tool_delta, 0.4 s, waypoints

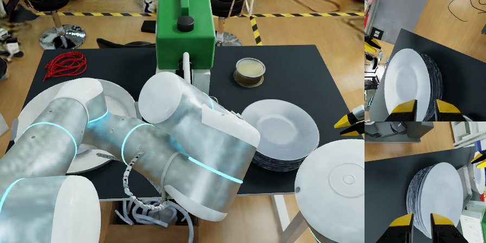R 471 701 545, -65 76 8, -72 -64 27, 24. L 176 693 508, 59 76 26, -62 64 -46, 24. Camera 845, 1 78 63, 100 -1 0

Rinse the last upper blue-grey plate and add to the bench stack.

R497502483500498500499 L504499488501500500499
